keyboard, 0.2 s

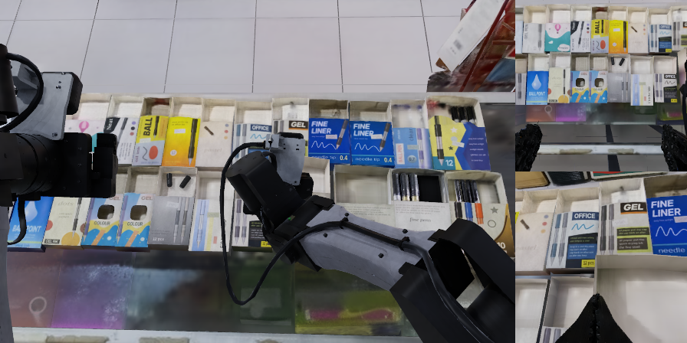R -13 768 403, -7 66 75, 99 15 -4, 1. L -244 519 296, 0 87 49, 100 2 -5, 94. Camera 846, -5 88 47, 100 5 0

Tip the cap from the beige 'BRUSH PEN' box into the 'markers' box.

R> f1 x1
